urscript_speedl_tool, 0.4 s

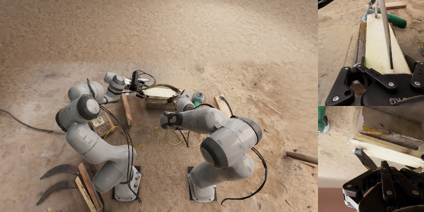R 85 995 631, -17 70 69, -97 1 -24, 0. L -97 1069 728, 84 55 -1, -1 0 -100, 86. Camera 1220, -2 87 49, 100 2 0

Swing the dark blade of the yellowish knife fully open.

speedl(in_tool([-0.012, 0.094, 0.050, -0.05, -0.05, -0.03]), a=5) # right
rq_move(254) # right
speedl(in_tool([-0.040, 0.000, 0.020, 0.00, 0.02, 0.01]), a=5) # left
rq_move(124) # left
